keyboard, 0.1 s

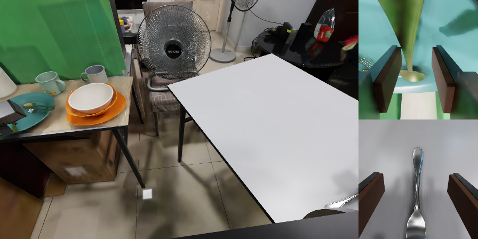R 535 417 178, -71 64 -28, -36 0 93, 49. L -630 483 415, -43 76 48, -74 0 -67, 23. Base. Head -7 48. Camera 521, 0 74 67, 100 0 0

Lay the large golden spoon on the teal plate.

L> x1
